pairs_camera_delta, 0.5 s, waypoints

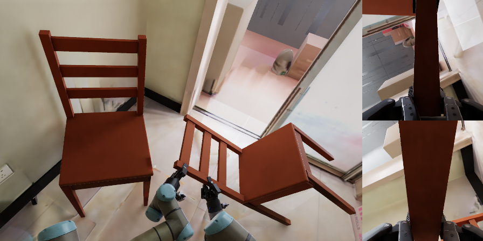R 144 337 1229, -24 -88 42, -59 47 65, 37. L 10 253 1175, 42 -50 76, -58 50 65, 37. Camera 1447, 16 -66 -74

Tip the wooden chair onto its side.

R: position x=+3 y=-2 z=-4 rotation rx=+0.1 ry=+0.0 rz=+0.0 grip=-37 | L: position x=+0 y=+0 z=+0 rotation rx=+0.0 ry=+0.1 rz=+0.0 grip=-7
